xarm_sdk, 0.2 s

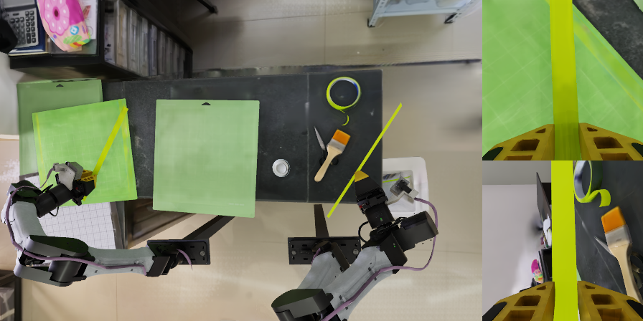R 224 -327 128, 89 33 -31, -27 -14 -95, 16. L 264 479 69, 43 -43 -79, -57 -81 13, 16. Camera 289 -211 1055, -1 20 -98, -6 -98 -20
right.set_servo_cartesian([224.3, -327.5, 128.5, -107.8, -2.0, -69.2])
right.set_gripper_position(141)
left.set_servo_cartesian([264.1, 478.7, 68.6, 170.6, -36.8, -29.7])
left.set_gripper_position(144)

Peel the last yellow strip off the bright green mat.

right.set_servo_cartesian([218.2, -350.5, 124.1, -106.1, 3.4, -74.4])
right.set_gripper_position(113)
left.set_servo_cartesian([281.6, 444.9, 110.0, 175.8, -42.7, -37.9])
left.set_gripper_position(109)
